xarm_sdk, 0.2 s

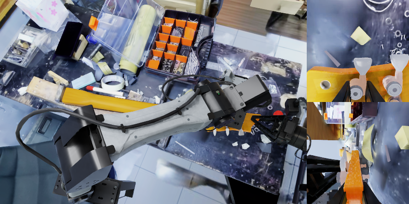R 282 -155 99, 33 93 -19, 4 -21 -98, 15. L 286 -70 110, 31 -25 -92, -22 -96 19, 18. Camera 70 40 721, 32 16 -93, 20 -97 -10
right.set_servo_cartesian([282.0, -155.4, 99.4, -101.1, -6.0, -18.2])
right.set_gripper_position(132)
left.set_servo_cartesian([286.5, -69.9, 109.6, 168.3, -20.3, -8.7])
left.set_gripper_position(154)

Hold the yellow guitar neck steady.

right.set_gripper_position(50)
left.set_servo_cartesian([286.3, -70.0, 106.8, 168.5, -20.1, -8.7])
left.set_gripper_position(46)
